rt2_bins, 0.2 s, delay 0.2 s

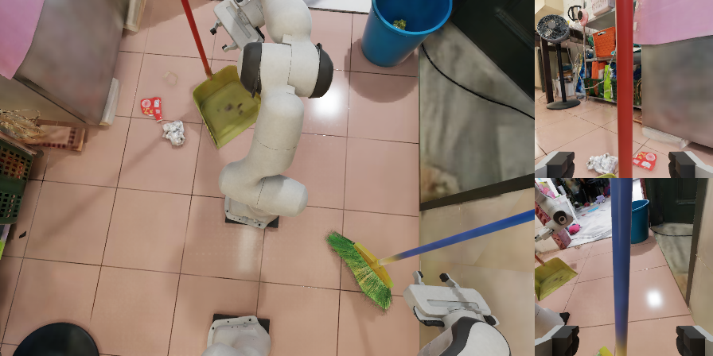R 452 57 386, -17 77 -61, 97 0 -26, 69. L -197 759 284, -77 -61 -16, -62 79 -2, 67. Camera 26 101 1216, -2 21 -98, 100 9 0

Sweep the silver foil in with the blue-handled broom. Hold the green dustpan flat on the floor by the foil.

0 124 142 116 127 128 130 112 114 119 124 128 128 129 111
